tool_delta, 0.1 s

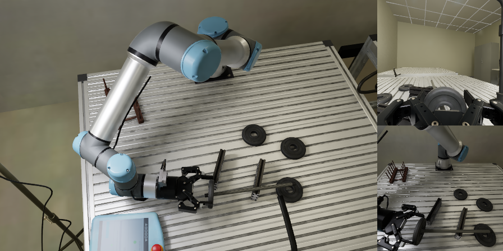R 73 1015 415, 100 0 -7, -7 0 -100, 85. Camera 1126, 0 84 55, 100 0 0

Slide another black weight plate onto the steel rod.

R500501505500500500490
